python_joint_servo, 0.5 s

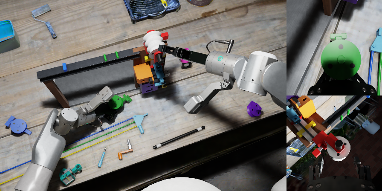R joints 97 72 -69 -117 -11 -15 55, 477 -167 426, 72 47 -51, 3 71 70, 66. L joints -52 31 68 -71 -33 26 -40, 523 28 16, 25 -69 -68, -94 -33 0, 14. Camera 119 34 1067, 37 -12 -92, -31 -95 0
right.servo_j([1.697, 1.253, -1.201, -2.043, -0.186, -0.259, 0.967])
right.gripper.move(0.066)
left.servo_j([-0.905, 0.547, 1.187, -1.243, -0.581, 0.446, -0.700])
left.gripper.move(0.014)

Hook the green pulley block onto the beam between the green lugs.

right.gripper.move(0.067)
left.servo_j([-1.009, 0.593, 1.212, -1.399, -0.524, 0.561, -0.742])
left.gripper.move(0.000)
